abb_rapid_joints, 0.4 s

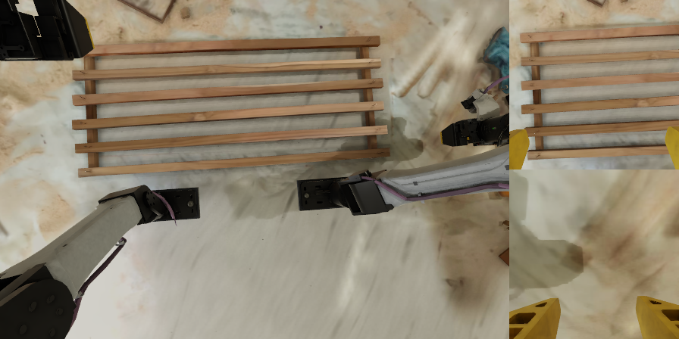R joints -70 123 80 -47 1 -70, 129 -594 91, -1 0 -100, 1 -100 0, 52. L joints 10 72 84 -75 5 11, 272 269 377, 45 -1 -89, -3 -100 -1, 93. Camera 57 -1 674, 3 -3 -100, -7 -100 3
T_ROB_R: MoveAbsJ [-69.9,122.8,79.6,-46.8,0.6,-70.1], vmax, fine, tool0;
T_ROB_R: g_MoveTo 52.4;
T_ROB_L: MoveAbsJ [10.4,72.5,83.6,-75.1,5.0,11.0], vmax, fine, tool0;
T_ROB_L: g_MoveTo 92.6;

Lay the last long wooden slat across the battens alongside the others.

T_ROB_R: g_MoveTo 53.0;
T_ROB_L: MoveAbsJ [10.9,72.1,84.3,-74.3,3.9,10.8], vmax, fine, tool0;
T_ROB_L: g_MoveTo 93.5;
